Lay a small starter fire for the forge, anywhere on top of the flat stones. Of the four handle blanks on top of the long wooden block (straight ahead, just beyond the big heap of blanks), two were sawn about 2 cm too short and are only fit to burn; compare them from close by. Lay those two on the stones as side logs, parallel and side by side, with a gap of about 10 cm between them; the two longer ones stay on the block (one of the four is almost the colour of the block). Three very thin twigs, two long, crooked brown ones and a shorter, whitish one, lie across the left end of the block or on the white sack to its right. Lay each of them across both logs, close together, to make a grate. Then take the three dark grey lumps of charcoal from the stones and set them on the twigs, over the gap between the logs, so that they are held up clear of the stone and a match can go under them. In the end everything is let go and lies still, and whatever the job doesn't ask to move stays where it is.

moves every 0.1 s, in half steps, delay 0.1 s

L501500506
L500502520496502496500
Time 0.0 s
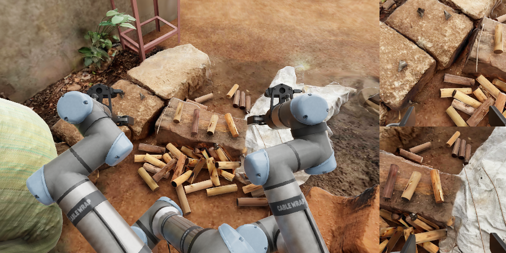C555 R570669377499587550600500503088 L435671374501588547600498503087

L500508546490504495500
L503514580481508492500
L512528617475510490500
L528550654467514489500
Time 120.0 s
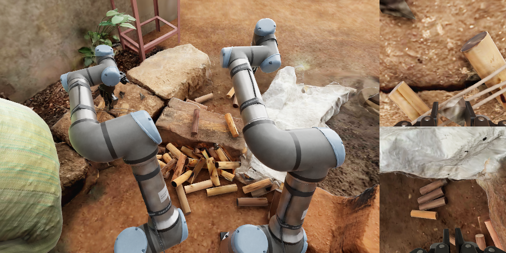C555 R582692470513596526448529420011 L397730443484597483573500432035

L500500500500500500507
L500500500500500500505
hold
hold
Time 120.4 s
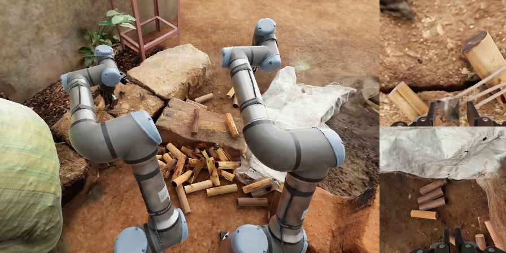C555 R582692470513596526448529420011 L397731443484597483573500432041

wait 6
L500488500
L500476500
L500464500
L500454500500500500505
L500448500500500500505
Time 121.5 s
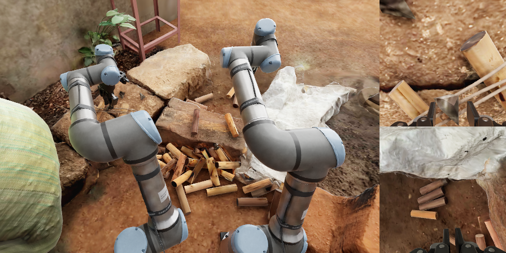C555 R582692470513596526448529420011 L397728443484597482573499432041

L500444500500500500505
L500452500500500500505
L500464500
L500476502
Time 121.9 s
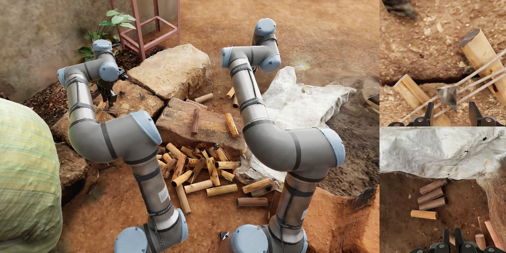C555 R582692470513596526448529420011 L397723443484597482573499432046

L500484502
L500488502
L500492500
L500494500
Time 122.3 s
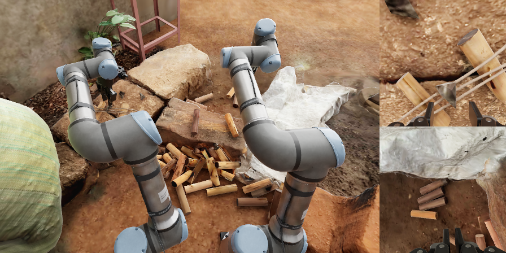C555 R582692470513596526448529420011 L397722443484597482573499432046

L500496500
L500496500
L500496500
hold
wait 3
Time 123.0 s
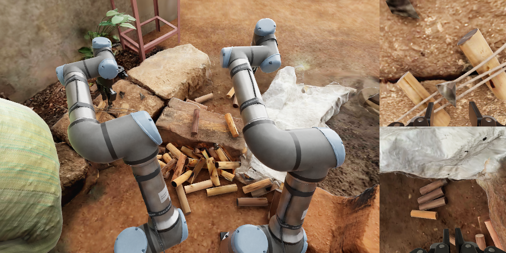C555 R582692470513596526448529420011 L397721443484597482573500432046

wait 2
L502502504500498500500
L509504509504492502500
L520508520506484501500
L533514533510472501500
L548520546514460501500
L561526557516450501500
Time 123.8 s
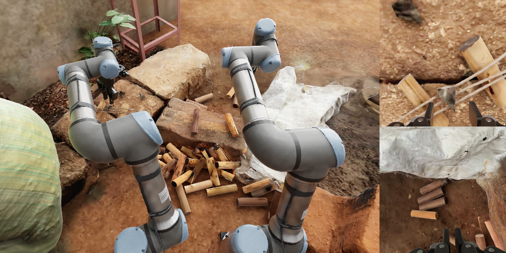C555 R582692470513596526448529420011 L400721445485598484578502438046

L574530568518440498500
L585532575520434498500
L595534578520428496500
L601534579520424494500
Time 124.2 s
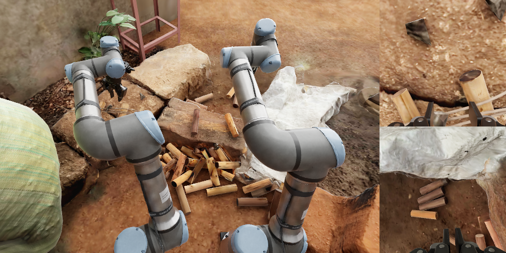C555 R582692470513596526448529420011 L410725455489599489593506464046

L605536579520422494500
L607534577519422492500
L605534573517424492500
L600532567515430491500
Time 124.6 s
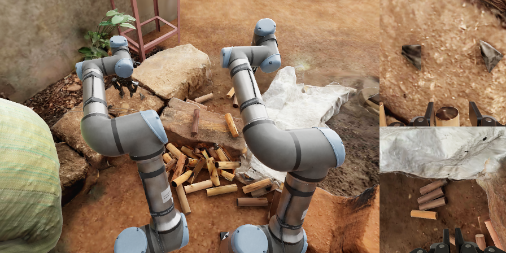C555 R582692470513596526448529420011 L421728463494600494600506492046

L594530560511436491500
L583526551509444491500
L568522542507454491500
L551518530505466493500
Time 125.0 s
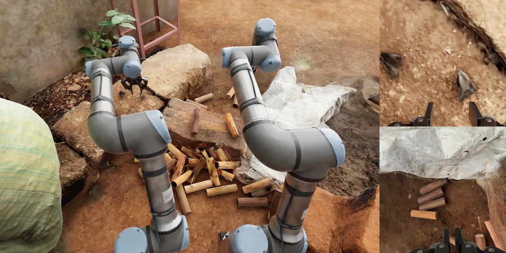C555 R582692470513596526448529420011 L433731471499600499598502520046

L532512519502478496500
L519510510502488498500
L510508505500494498500
L504506504
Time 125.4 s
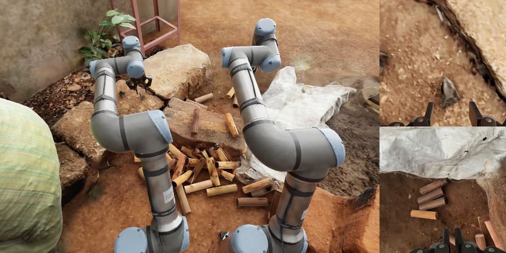C555 R582692470513596526448529420011 L436732472500600500596500527046

L502506502
L500506502
L500506500
L500506500
L500506500
L500506500
L500506500
L500506500
L500504498
hold
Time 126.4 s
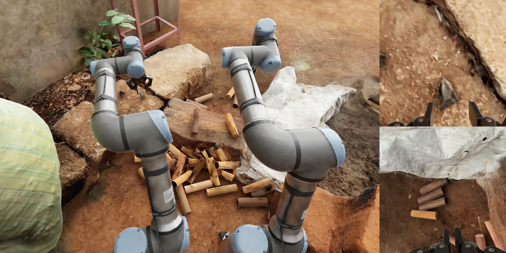C555 R582692470513596526448529420011 L436732473500600500596500527046

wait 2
L500520498
L500552498500496500500
L500570496
L500562496
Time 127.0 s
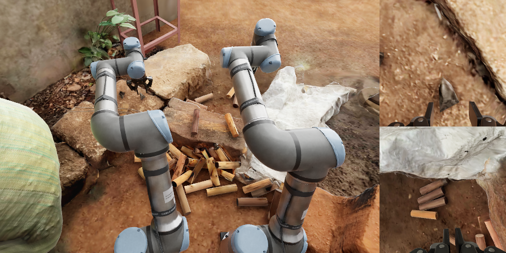C555 R582692470513596526448529420011 L436737472500600500596500528046

L500544498
L500526498
L498514500
L498508500
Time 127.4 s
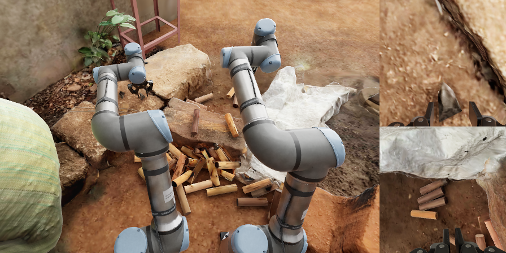C555 R582692470513596526448529420011 L436741472500600500596500529046

L498504500
hold
hold
hold
L498500500500498500460
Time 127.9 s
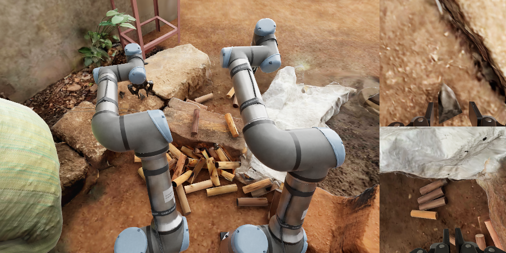C555 R582692470513596526448529420011 L436741472500600500596500529046

L500500500500498500460
L500500500500500500460
hold
L500500500500500500467
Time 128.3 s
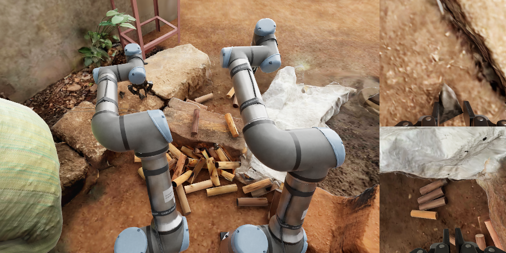C555 R582692470513596526448529420011 L436741472500600500596500529028

L500500500500500500471
L500500500500500500471
L500500500500500500471
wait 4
L502488500
L500476500
L500464500
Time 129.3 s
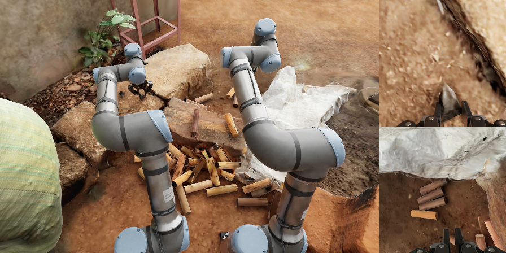C555 R582692470513596526448529420011 L436741472501600499596500529028

L500454500
L500446500
L500442500
L500450502
